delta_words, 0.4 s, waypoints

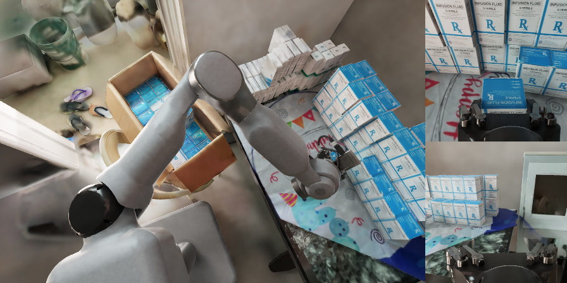R 368 669 -317, 77 29 57, 60 -2 -80, 88. L 438 738 203, 61 71 34, 48 1 -88, 68. Camera 843, 0 93 36, 100 0 0

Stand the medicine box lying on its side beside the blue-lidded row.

L right 34 up 3 away 33 cw 4 close 4
